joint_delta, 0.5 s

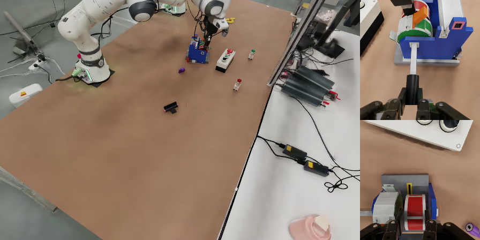R joints 15 54 44 -72 -30 106 41, 495 -22 113, -15 -5 -99, 31 -95 0, 34. L joints -63 18 19 -133 -84 161 106, 435 135 90, 14 -51 -85, -95 -31 2, 20. Camera 859 -1163 863, -24 55 -80, 88 47 6

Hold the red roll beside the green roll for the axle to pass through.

R491488502477493517505466 L497507498511504502489480
